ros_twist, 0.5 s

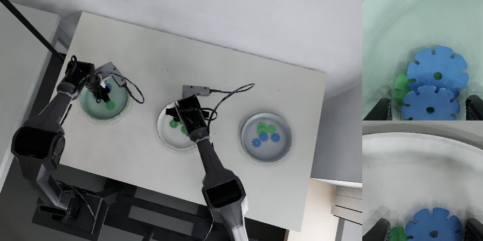R 390 6 19, 1 5 -100, 22 -97 -5, 44. L 397 336 22, 3 6 -100, -60 -80 -7, 43. Camera 224 -37 986, 15 6 -99, 29 -96 -1

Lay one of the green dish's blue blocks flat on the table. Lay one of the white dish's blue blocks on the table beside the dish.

right_twist: {linear: {x: -0.001, y: 0.000, z: 0.000}, angular: {x: 0.00, y: 0.00, z: 0.00}}
right_gripper: {position: 0.043}
left_twist: {linear: {x: 0.000, y: 0.001, z: 0.000}, angular: {x: 0.00, y: 0.00, z: 0.00}}
left_gripper: {position: 0.043}
